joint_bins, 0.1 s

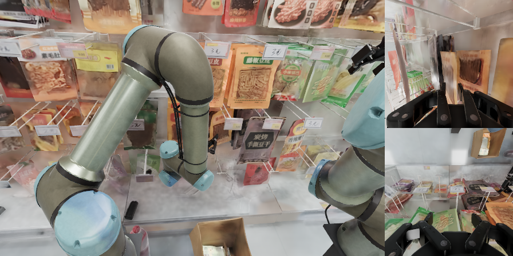R joints 44 -127 111 -95 -72 -42, 368 -432 831, 45 0 -89, -1 100 0, 88. L joints 42 -45 128 -93 87 -179, 526 3 453, 69 -70 17, 71 70 1, 30. Camera -255 203 1042, 82 -10 -57, -8 -99 6

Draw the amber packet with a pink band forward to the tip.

128 128 128 128 128 128 255 130 127 129 128 134 127 1
